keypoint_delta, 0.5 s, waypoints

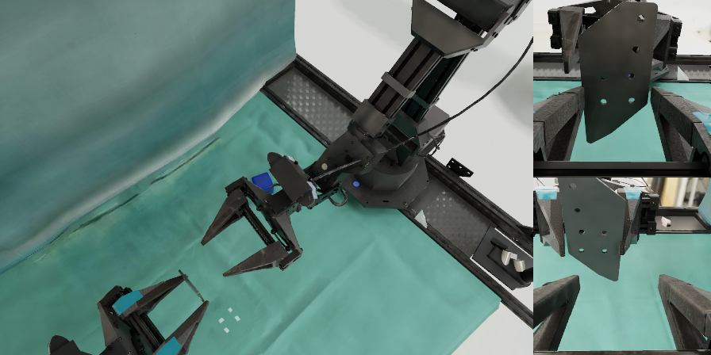R -73 509 134, -80 4 -59, -60 -6 80, 55. L -118 512 73, 72 -11 69, 69 1 -72, 46. Camera 724, -1 89 46, 100 1 0

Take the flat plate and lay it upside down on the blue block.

R482502467525444486508454484 L504501496492484503510486487
